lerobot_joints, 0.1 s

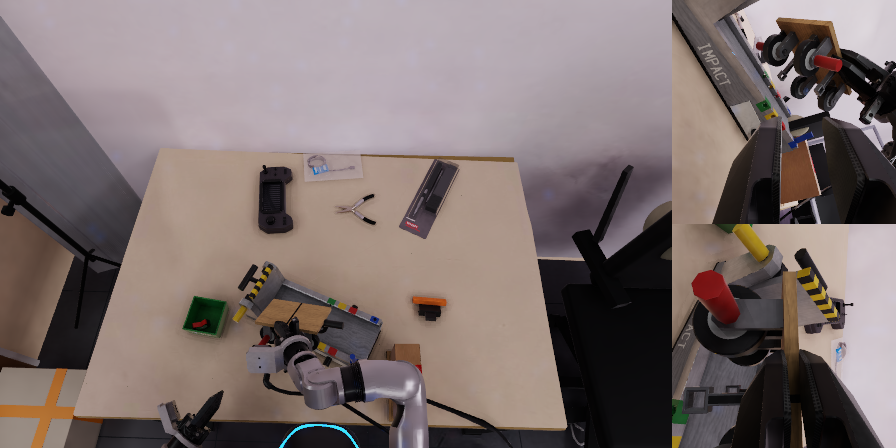R joints -111 -22 69 -12 59 73 -11, 309 118 196, 65 49 -58, 64 6 77, 8. L joints 41 52 22 -9 -109 30 -52, 172 238 123, 84 -54 6, -21 -22 95, 24. Camera 67 -24 1099, 48 3 -88, 5 -100 -1
{"right_j1.pos": -110.8, "right_j2.pos": -21.7, "right_j3.pos": 68.8, "right_j4.pos": -12.0, "right_j5.pos": 59.5, "right_j6.pos": 73.5, "right_j7.pos": -11.5, "right_grip.pos": 10, "left_j1.pos": 41.2, "left_j2.pos": 52.4, "left_j3.pos": 22.1, "left_j4.pos": -9.0, "left_j5.pos": -108.8, "left_j6.pos": 30.4, "left_j7.pos": -52.4, "left_grip.pos": 29}

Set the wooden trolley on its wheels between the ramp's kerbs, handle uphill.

{"right_j1.pos": -106.1, "right_j2.pos": -14.2, "right_j3.pos": 74.9, "right_j4.pos": -9.3, "right_j5.pos": 53.1, "right_j6.pos": 77.5, "right_j7.pos": -25.2, "right_grip.pos": 0, "left_j1.pos": 41.6, "left_j2.pos": 52.3, "left_j3.pos": 22.6, "left_j4.pos": -8.4, "left_j5.pos": -109.1, "left_j6.pos": 30.4, "left_j7.pos": -52.4, "left_grip.pos": 29}
